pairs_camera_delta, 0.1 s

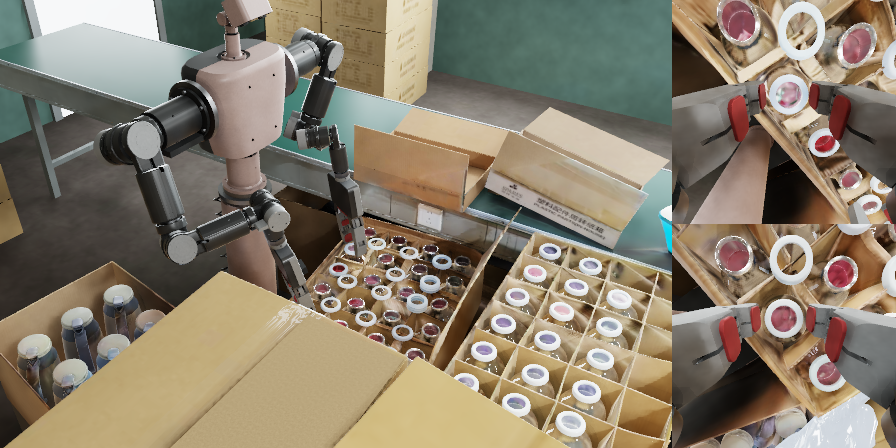R -89 247 1947, 24 74 63, 39 52 -76, 72. L 59 72 2207, 15 81 57, 42 47 -78, 71. Camera 1319, 0 -83 -56

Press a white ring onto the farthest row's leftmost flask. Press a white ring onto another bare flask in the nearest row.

R: position x=+1 y=-15 z=-11 rotation rx=+0.1 ry=+0.1 rz=-0.1 grip=-1 | L: position x=+0 y=-15 z=-11 rotation rx=-0.3 ry=+0.1 rz=-0.1 grip=-1
